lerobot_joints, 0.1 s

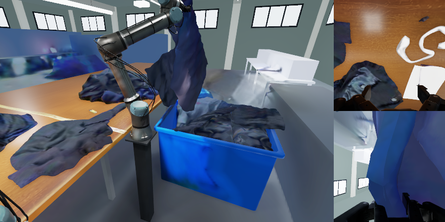R joints -49 -108 85 -149 -54 -5, -150 -899 792, -21 -97 -11, 98 -21 -1, 37. L joints 71 -125 113 -104 -83 -17, 379 430 402, 46 -1 -89, 0 100 -1, 88. Camera -480 445 600, 31 -86 -40, -94 -34 0
{"right_j1.pos": -48.7, "right_j2.pos": -108.3, "right_j3.pos": 85.1, "right_j4.pos": -149.1, "right_j5.pos": -54.3, "right_j6.pos": -4.7, "right_grip.pos": 42, "left_j1.pos": 71.5, "left_j2.pos": -125.3, "left_j3.pos": 112.8, "left_j4.pos": -103.7, "left_j5.pos": -82.6, "left_j6.pos": -16.7, "left_grip.pos": 100}

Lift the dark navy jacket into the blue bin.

{"right_j1.pos": -48.2, "right_j2.pos": -108.1, "right_j3.pos": 85.2, "right_j4.pos": -149.3, "right_j5.pos": -54.5, "right_j6.pos": -4.6, "right_grip.pos": 1, "left_j1.pos": 71.5, "left_j2.pos": -125.3, "left_j3.pos": 112.8, "left_j4.pos": -103.7, "left_j5.pos": -82.6, "left_j6.pos": -16.7, "left_grip.pos": 100}
